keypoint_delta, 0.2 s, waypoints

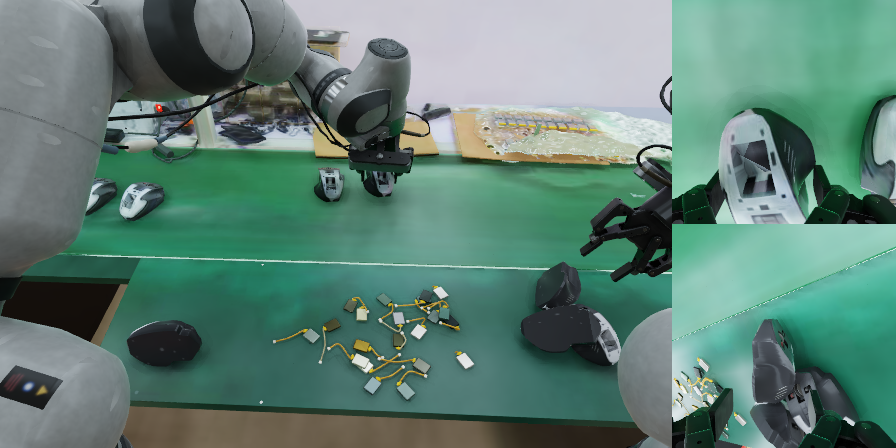R 455 550 487, -54 84 -6, 77 46 -44, 66. L 102 610 809, 4 97 25, -99 1 13, 72. Camera 647, 0 68 73, 100 0 0

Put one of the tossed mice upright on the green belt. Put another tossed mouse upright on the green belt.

R499499503503501508503502508 L504496504537498497457500505
